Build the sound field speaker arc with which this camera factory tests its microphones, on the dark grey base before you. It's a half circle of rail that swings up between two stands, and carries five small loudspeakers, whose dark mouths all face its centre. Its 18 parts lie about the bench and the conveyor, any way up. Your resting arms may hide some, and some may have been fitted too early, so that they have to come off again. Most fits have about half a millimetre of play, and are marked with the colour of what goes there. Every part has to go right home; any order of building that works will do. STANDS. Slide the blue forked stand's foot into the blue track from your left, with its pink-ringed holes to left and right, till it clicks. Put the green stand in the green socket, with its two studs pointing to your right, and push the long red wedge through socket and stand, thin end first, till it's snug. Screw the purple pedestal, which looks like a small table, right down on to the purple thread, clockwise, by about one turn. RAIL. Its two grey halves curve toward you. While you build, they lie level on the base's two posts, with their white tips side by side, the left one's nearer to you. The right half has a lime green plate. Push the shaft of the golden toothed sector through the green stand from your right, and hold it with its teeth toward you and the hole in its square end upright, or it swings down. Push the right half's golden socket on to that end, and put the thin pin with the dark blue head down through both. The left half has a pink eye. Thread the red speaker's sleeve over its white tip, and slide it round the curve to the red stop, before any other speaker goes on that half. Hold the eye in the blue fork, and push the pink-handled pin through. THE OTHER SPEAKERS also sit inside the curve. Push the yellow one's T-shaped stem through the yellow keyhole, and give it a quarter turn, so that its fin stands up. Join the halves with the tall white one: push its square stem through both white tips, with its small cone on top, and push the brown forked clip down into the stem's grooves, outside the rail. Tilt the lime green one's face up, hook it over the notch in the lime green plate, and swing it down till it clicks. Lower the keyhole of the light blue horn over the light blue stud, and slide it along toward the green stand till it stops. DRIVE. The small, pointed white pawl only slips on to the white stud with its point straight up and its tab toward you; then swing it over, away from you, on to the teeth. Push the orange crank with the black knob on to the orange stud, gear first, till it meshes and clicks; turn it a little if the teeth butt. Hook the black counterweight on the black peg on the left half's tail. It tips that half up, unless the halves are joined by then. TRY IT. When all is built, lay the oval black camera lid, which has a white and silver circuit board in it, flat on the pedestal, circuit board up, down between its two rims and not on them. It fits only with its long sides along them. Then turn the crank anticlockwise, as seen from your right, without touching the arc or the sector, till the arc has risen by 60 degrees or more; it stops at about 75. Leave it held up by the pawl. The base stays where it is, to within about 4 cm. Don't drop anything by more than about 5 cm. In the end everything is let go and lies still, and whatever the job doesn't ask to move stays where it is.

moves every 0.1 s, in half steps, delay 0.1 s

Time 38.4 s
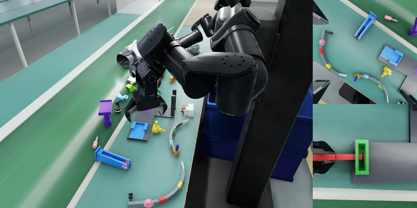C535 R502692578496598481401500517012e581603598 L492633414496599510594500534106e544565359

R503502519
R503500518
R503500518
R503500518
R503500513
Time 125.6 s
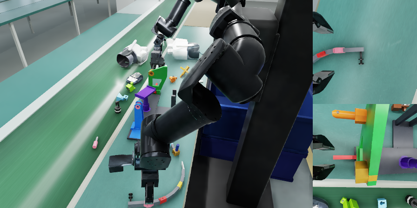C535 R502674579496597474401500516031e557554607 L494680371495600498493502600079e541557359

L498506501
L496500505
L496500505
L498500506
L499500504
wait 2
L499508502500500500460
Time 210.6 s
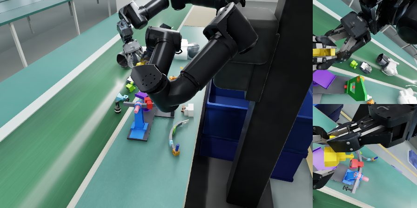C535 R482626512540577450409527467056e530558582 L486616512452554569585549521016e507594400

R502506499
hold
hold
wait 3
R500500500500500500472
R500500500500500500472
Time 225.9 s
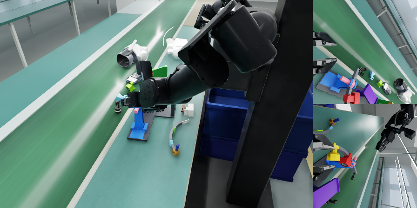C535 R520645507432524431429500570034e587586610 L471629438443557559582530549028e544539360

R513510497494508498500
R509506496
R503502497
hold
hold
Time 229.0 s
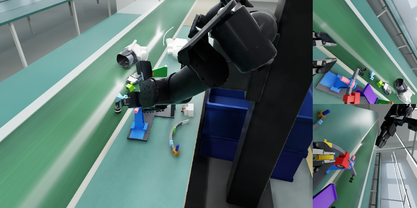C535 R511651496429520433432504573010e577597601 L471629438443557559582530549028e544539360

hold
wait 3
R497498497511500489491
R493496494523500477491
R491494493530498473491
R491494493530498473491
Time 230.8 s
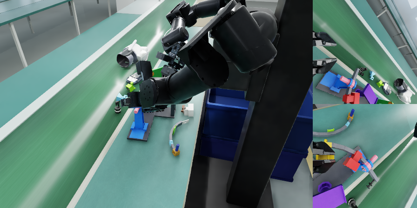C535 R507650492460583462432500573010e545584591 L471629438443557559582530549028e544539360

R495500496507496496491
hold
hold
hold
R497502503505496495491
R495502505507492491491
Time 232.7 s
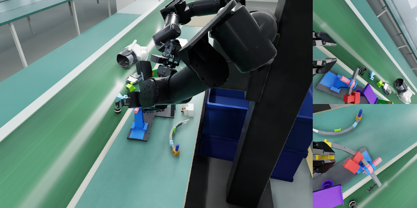C535 R505650492469589466426500568011e537578586 L471629438443557559582530549028e544539360

R500500500500500500517
R501500498500500500505
hold
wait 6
R504482507
R511466513
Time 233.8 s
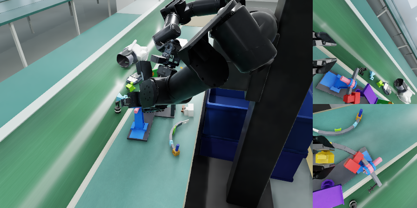C535 R506650492470589467426500568029e537578586 L471629438443557559582530549028e544539360

R510454517
R510454517
R503470511
R498488506
hold
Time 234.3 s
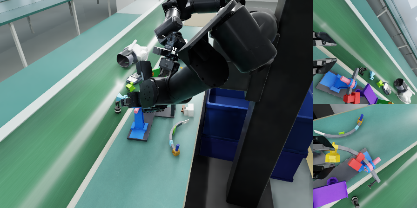C535 R508642495470589467426500568029e539574589 L471629438443557559582530549028e544539360

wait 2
L519518497495496496509
L541536493490492491509
L571558492485490486507
L584568490482488483500
L602582491479490478500
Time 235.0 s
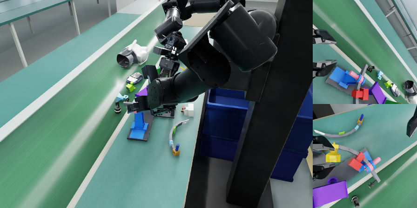C535 R508642495470589467426500568029e539574590 L479637436443565550580530552036e544539360

L612588493478492475500
L616590493479496471500
L616588495481498470500
L608586492485500471500
L607582496490502470500
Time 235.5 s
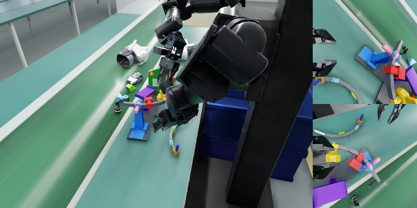C535 R508642495469589467426500568029e539574590 L506659432457584532583522551037e541548360

L588570491493502473500
L574560494494500476500
L554546494497500482500
L542534497497500487500
L521518498498500493500
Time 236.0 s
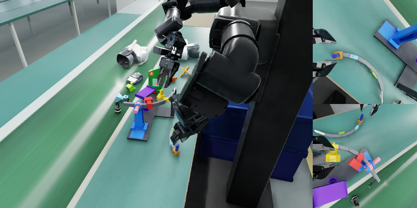C535 R508642495469589467426500568029e539574590 L524674430475593528586509550037e540559359

L510506503
hold
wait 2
L498522508503500503500
L495542511506502508500
L495546509505500505500
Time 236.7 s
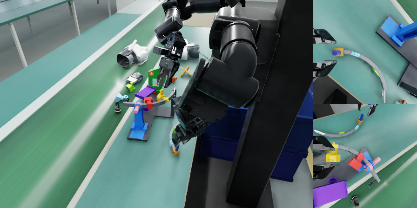C535 R508642495469589467426500568029e539574590 L525678431475592529587508549037e540563360

L498538508
L495526509
L496518507
L495512505
L495508505
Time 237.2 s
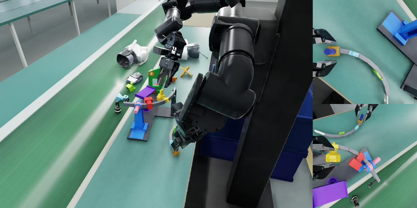C535 R508642495469589467426500568029e539574590 L525685433474592530586509550037e541571361

L495504503
L496502501
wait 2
L497500503
L497500503
hold
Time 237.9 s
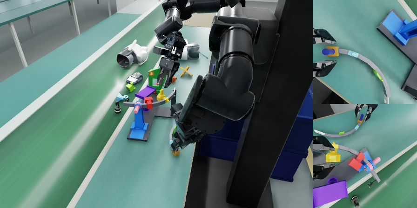C535 R508642495469589467426500568029e539574590 L524686433474592530586509550037e541572361

hold
hold
L500500500500500500469
L500500500500500500469
L500500500500500500478
L500500500500500500494
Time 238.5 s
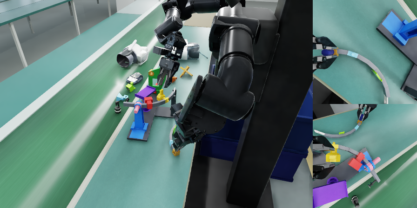C535 R508642495469589467426500568029e539574590 L524686434474592530586509549013e541572361

L500500500500500500494
L500500500500500500494
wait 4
L500498500497500495490
L498496499494500490490
L498490501495500495490
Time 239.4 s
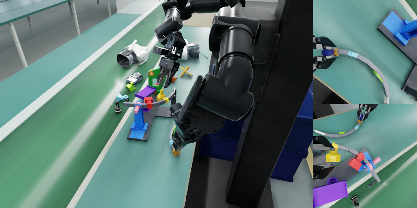C535 R508642495469589467426500568029e539574590 L524686433476593528587508549013e541572361

L497486503
L502486501
L501488496
L502488499
L502486499
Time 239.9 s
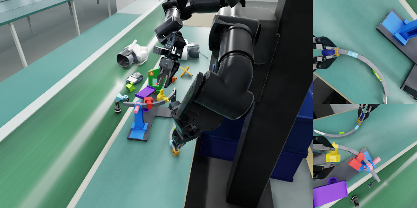C535 R508642495469589467426500568029e539574590 L524683434477593527587507549013e540571361

L502486499
L501486496
L501488496
L501488496
L501486498
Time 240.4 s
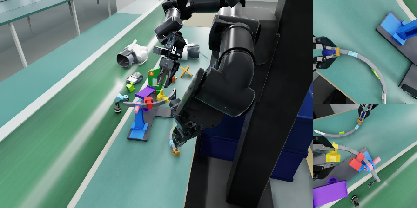C535 R508642495469589467426500568029e539574590 L524681433477593527587507549013e540568361

L501486498
L501486498
L502488499
L501492498
L501496498
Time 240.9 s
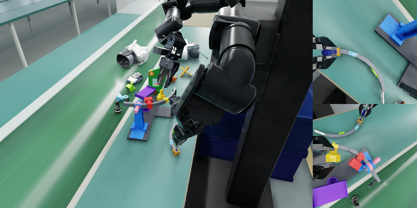C535 R508642495469589467426500568029e539574590 L525678433477593527587507549013e540566360

hold
hold
hold
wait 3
L500478500
L500456500
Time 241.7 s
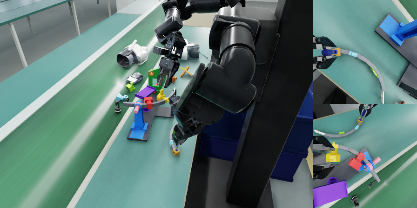C535 R508642495469589467426500568029e539574590 L525677433477594527587507549013e540565360

L488464497491510502490
L481482493482520505490
L469498498475528508490
L466508497471534509490
L458514501468536510490
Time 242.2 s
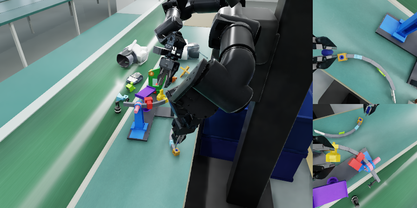C535 R508642495469589467426500568029e539574590 L522673429478597515593516533013e538567361

L459516499468536510490
L459516499466538509490
L462518494464538509490
L467518499465538507490
L468518495465538507490
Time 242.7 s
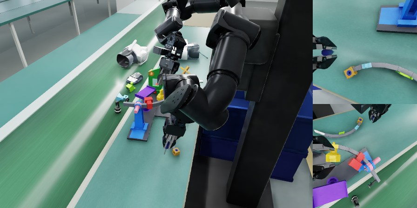C535 R508642495469589467426500568029e539574590 L513677427472596492596528494013e529586372

L442514484459542514490e351470612
L432512477452548516490e355468634
L426512473450550517490e376472648
L430512476452548516490
L446516479455542512490
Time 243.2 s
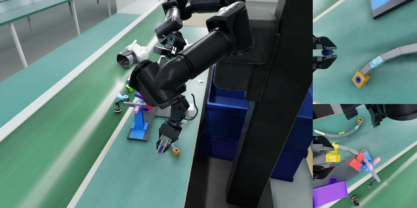C535 R508642495469589467426500568029e539574590 L504681424459587473585525453013e502584398

L455518481458540509490
L457516484460540510490
L461514485462540510490e491516624
L466514488467534507490
L469512491473528507490
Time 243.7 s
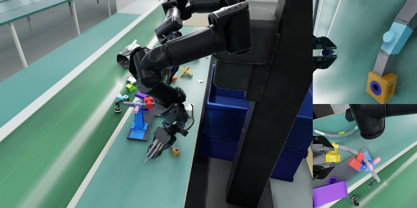C535 R508642495469589467426500568029e539574590 L494685420441572462562509422013e495586428

L479510492480520505490
L488508492484516504490e511510559
L493504496491508502490e506504539
L494500500
L496500501
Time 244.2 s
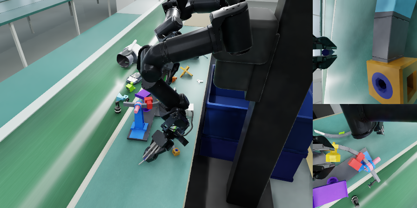C535 R508642495469589467426500568029e539574590 L490687418434565461551500414013e497590441

hold
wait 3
L502506501
L502510501501500498490
L502510501
L502510501503500497490e500494516
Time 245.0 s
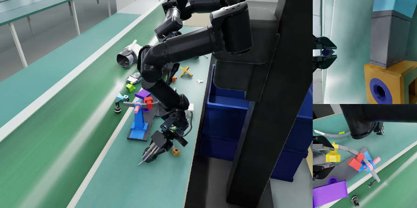C535 R508642495469589467426500568029e539574590 L489688418434565461550500414013e497590442

L502512501e500496516
L498506501
L500508500
L502510501
L502510501
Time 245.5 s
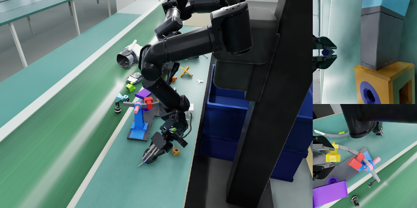C535 R508642495469589467426500568029e539574590 L489690418435566462550500414013e497590444

L500510500
L500506500
hold
hold
hold
L502502501501500498521
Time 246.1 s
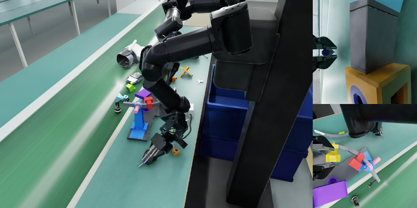C535 R508642495469589467426500568029e539574590 L489692418435566462550500414013e498591444

L502502501501500498521
L502498501500500500518
L500498500500500500506
hold
hold
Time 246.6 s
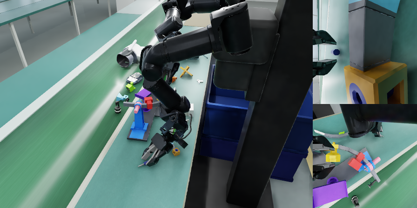C535 R508642495469589467426500568029e539574590 L490692419435566462550500414033e498591444

hold
hold
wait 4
R510506524506496502515 L513486506
R522512550513494506515 L525474513
R535520576521492506510 L532470521
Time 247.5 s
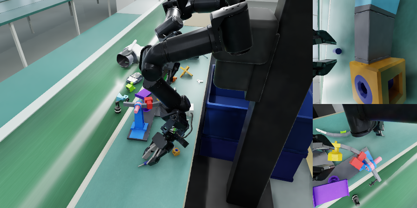C535 R509642498469590469425497566037e540573591 L491690419435566462550500414033e498590444

R543526591525490507500 L531468523
R549530607529490508500 L524476519
R557532617531490509500 L516482519e500488531
R558532620531488509500 L508492510e501490525
R560532620531488509500 L498496508
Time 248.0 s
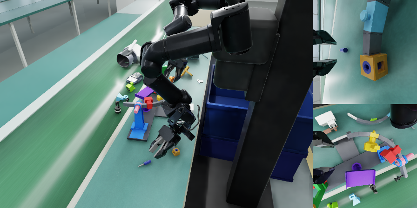C535 R520649524463592488421475556043e551570601 L498684422436567462551500414033e497589447

R560532620531488509500
R562534621531488507500e576488540
R565534618531490507500e579488536
R563532617531490507500
R560530606528490506500
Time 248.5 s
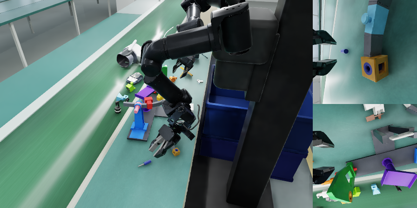C535 R532656554453588509419453536043e569568611 L498683423436566462551500414033e497588448

R559528595524492503500
R556524584522494502500
R549522578520494503500
R548522575520494503500e548478507
R550522576520496501500e538476504
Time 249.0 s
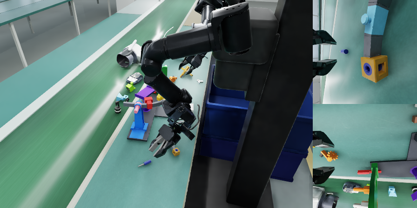C535 R543662576446581523420442518043e588565616 L497683423435566462550500414033e497588448

R537520577520494503500
R536520572518494503500
R533518567518496503500
R528516564517496505500
R536520579521492506500
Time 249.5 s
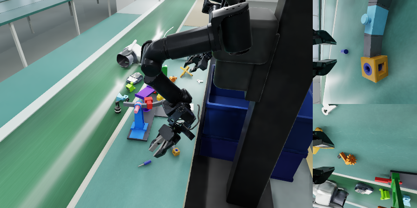C535 R551667593441574532423437504043e595561616 L497683423435566462550500414033e497588448

R548526596525490507500
R549526594524492504500
R544524583522492504500
R534518559516494502500
R531516544513498499500
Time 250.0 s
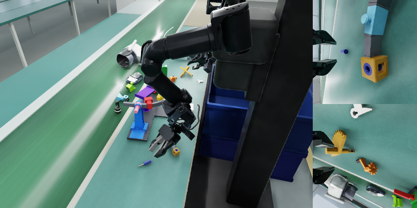C535 R560671613434563540427433486043e598562616 L497683423435566462550500414033e497588448

R515508521506498500500
R510504509
hold
Re508500500
Re509502498
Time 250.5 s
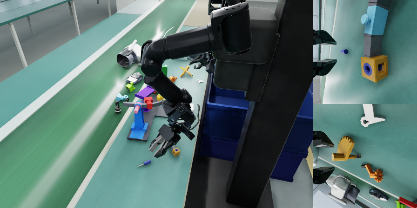C535 R563673617433561542428433483043e599563616 L497683423435566462550500414033e497588448

hold
hold
hold
hold
R485516510
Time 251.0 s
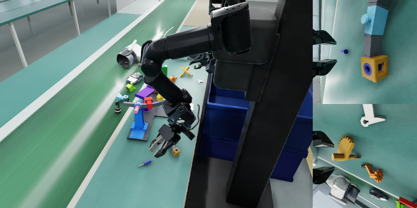C535 R563673617433562542428433483043e600563616 L497683423435566462550500414033e497588448

R469530521
R472530519
R479530515
R483522510
R486516506
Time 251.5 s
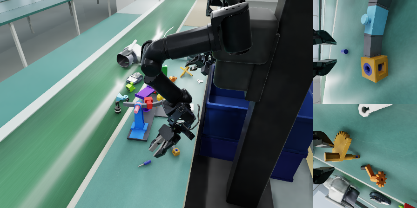C535 R556678622433561543428433483043e597566615 L497683423435566462550500414033e497588448

R491512504
R493508502
R496504499
hold
hold
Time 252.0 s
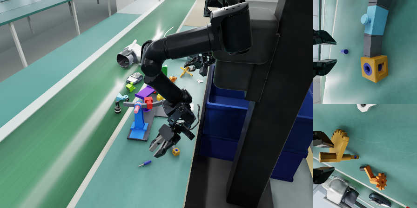C535 R555680623433561542427433482043e595568615 L497683423435566462550500414033e497588448

hold
hold
R498500499498500501466
R500500500499500502466
R501500502500500500476
R502502501500500500490
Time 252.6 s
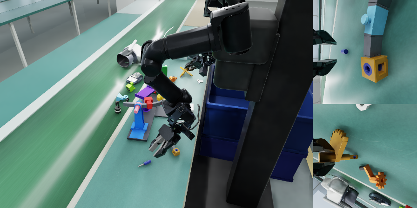C535 R554681623433561542428433483020e595568615 L497683423435566462550500414033e497587448

R500500500500500500490
R500500500500500500490
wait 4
L502472501507496498500
L502444501514490495500
L497436503525480490500
L500442508534476489500
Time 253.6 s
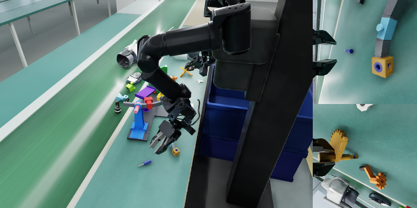C535 R554681623433561542428433483020e595568615 L498677423439571464554504416033e494580444

L503460511540472484500e472396407
L506478514541472480500e486396409
L502482515539478480500
L506486510536482477500
L507486506535486472500
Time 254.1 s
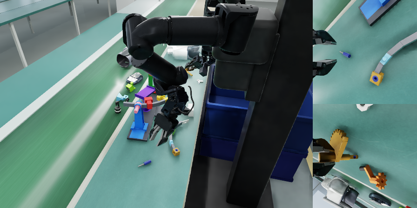C535 R554681623433561542428433483020e595568615 L500671428460590481572518433033e489557420

L505484505535488472500
L504484501533492470500
L502486501533496470500e557430399
L497486497531500469500e638524277
L498490501531502469500
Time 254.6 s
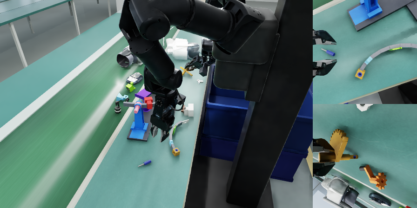C535 R554681623433561542428433483020e595568615 L503669431489599509579515441033e501539397

L503490513537506465500e784712261
L501488513540512461500e707662358
L499490502538522459500e548542468
L492492498535526462500e446486531
L496494501528536466500e400484562
